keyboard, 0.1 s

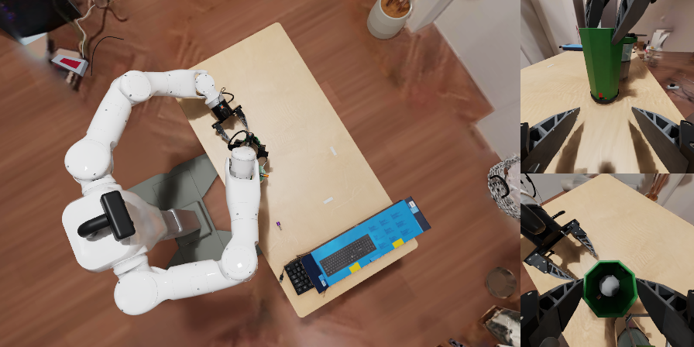R -33 1271 292, 11 86 49, 98 -1 -21, 68. L -91 1358 361, 55 45 -70, -79 0 -62, 82. Camera 1407, 0 99 14, 100 0 0

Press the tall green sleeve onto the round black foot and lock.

R> r1 w1 e4 x14
